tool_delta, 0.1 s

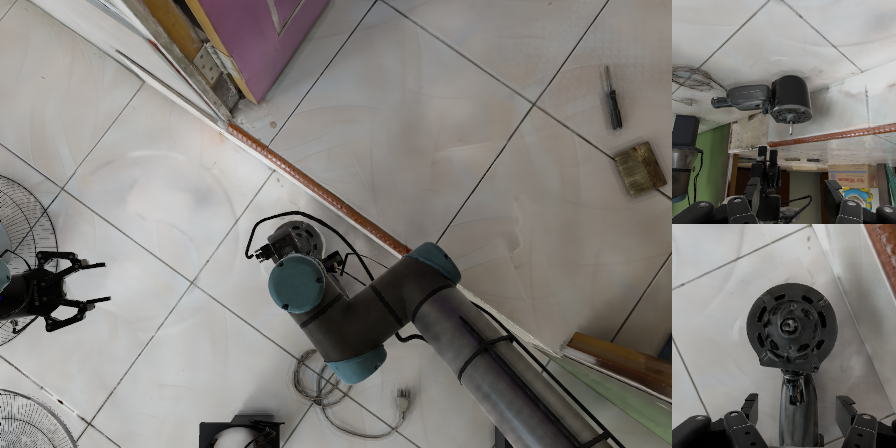R -58 916 -31, 0 100 0, 87 0 49, 67. L -425 835 -41, 93 34 16, -17 0 99, 56. Camera 1130, -1 100 8, 100 1 0

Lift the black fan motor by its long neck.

R500499510500500500499 L501500500500500500501
